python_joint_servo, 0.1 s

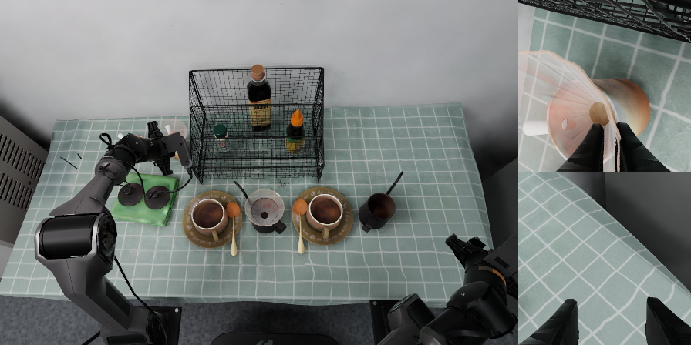R joints -60 28 -25 13 43 -16, 129 -430 203, 51 -54 -66, -73 -68 0, 36. L joints 4 109 -69 -34 25 109, 463 271 99, 54 -16 -82, -83 -23 -50, 5. Camera 0 -2 873, 43 3 -90, -2 -100 -5
right.servo_j([-1.040, 0.495, -0.429, 0.230, 0.757, -0.283])
right.gripper.move(0.036)
left.servo_j([0.062, 1.902, -1.211, -0.599, 0.445, 1.907])
left.gripper.move(0.005)

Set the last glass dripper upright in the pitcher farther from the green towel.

left.servo_j([0.062, 1.892, -1.215, -0.582, 0.456, 1.889])
left.gripper.move(0.000)
